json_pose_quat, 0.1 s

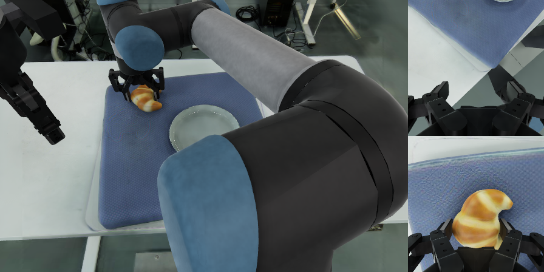R 586 165 72, 0 0 -100, 6 -100 0, 66. L 320 245 301, -1 -1 -100, -69 -72 1, 85. Camera 70 9 613, 57 -2 -82, -2 -100 1
{"right": {"position": [0.586, 0.165, 0.072], "rotation": [0.000, -1.000, -0.029, 0.001], "gripper": 0.066}, "left": {"position": [0.320, 0.245, 0.301], "rotation": [0.005, 0.927, -0.374, -0.004], "gripper": 0.085}}

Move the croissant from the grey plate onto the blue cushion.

{"right": {"position": [0.587, 0.163, 0.106], "rotation": [0.001, -1.000, -0.030, 0.001], "gripper": 0.080}}
